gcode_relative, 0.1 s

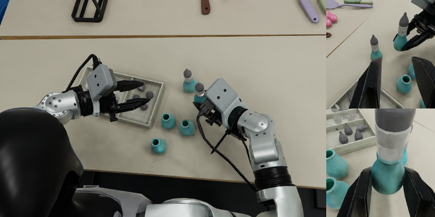R 290 -161 66, 59 71 -38, 76 -65 -1, 29. L 270 -39 155, 34 -86 -39, -93 -37 1, 32. Camera -8 -203 742, 37 18 -91, 4 -98 -18

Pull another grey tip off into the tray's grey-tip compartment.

T1 G91 G1 X-0.7 Y18.2 Z2.7 A-0.2 B0.0 C2.9 S0.0
T2 G91 G1 X0.0 Y0.0 Z0.0 A0.0 B0.0 C0.0 S32.9
